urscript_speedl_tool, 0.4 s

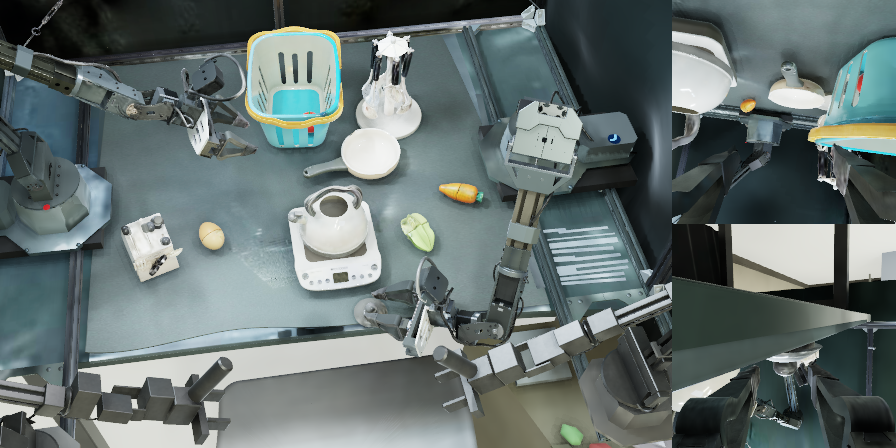R 66 1218 708, -91 24 33, -34 -1 -94, 38. L -163 1088 989, 84 53 16, -26 11 96, 63. Camera 1247, 0 81 59, 100 0 0

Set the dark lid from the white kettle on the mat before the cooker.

speedl(in_tool([-0.044, -0.003, -0.020, 0.00, 0.00, 0.00]), a=5) # right
rq_move(86) # right
speedl(in_tool([0.000, 0.000, 0.000, 0.00, 0.00, 0.00]), a=5) # left
rq_move(2) # left
